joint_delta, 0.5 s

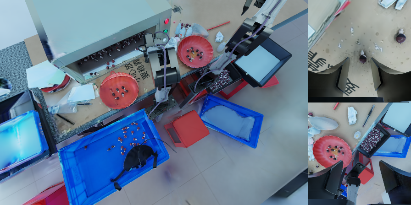R joints -65 85 110 -87 -6 -10, 127 -416 316, 28 -38 -88, -80 -60 0, 87. L joints -17 91 45 -15 14 25, 301 50 26, 37 -36 -86, -71 -70 -1, 49. Camera -130 302 798, 22 -13 -97, -50 -86 0

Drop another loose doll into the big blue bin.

L496495488510505500501
